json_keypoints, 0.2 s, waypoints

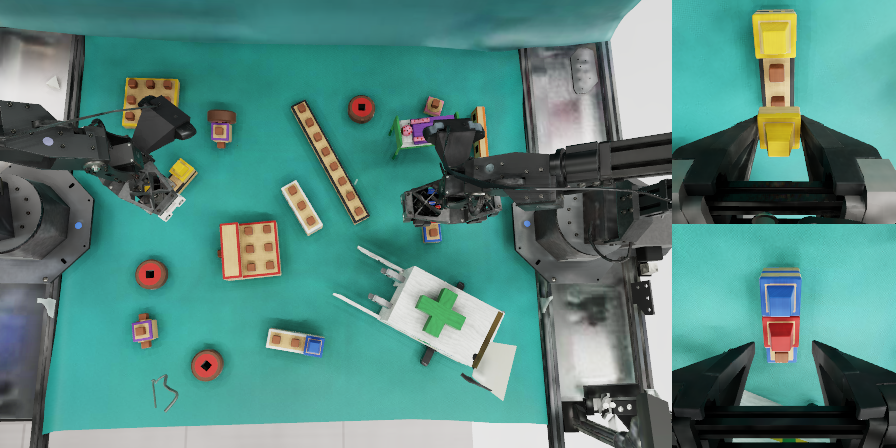R 14 -229 55, -2 -2 -100, 8 -100 1, 48. L 48 261 65, 0 -1 -100, -61 -79 1, 30. Camera -145 -12 826, 18 -5 -98, 0 -100 5
{"right": {"points": [16.5, -226.8, 174.6, 11.9, -195.1, 54.2, 17.0, -262.4, 55.2]}, "left": {"points": [48.3, 262.3, 184.7, 32.4, 241.2, 65.0, 63.1, 280.8, 64.5]}}

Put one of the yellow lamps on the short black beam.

{"right": {"points": [16.2, -226.8, 174.5, 11.6, -195.0, 54.0, 16.9, -262.8, 55.1]}, "left": {"points": [48.2, 264.5, 178.9, 41.7, 256.1, 59.0, 53.7, 272.0, 58.9]}}
